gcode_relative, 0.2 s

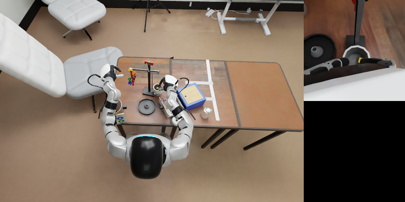R 475 -53 110, 16 65 -74, 98 -21 3, 20, tips -19 118 168, -20 150 172, -20 111 95, -39 113 88, -57 125 83. L 495 195 228, 47 -61 -64, 81 58 5, 20, tips 5 119 168, 5 151 171, 13 112 98, 34 115 95, 53 125 92. Camera -173 -20 1067, 49 1 -87, 4 -100 0

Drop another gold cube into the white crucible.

T1 G91 G1 X-5.6 Y-7.6 Z5.1 A0.0 B0.0 C0.0 S27.9
T2 G91 G1 X0.0 Y0.0 Z0.0 A0.0 B0.0 C0.0 S25.5
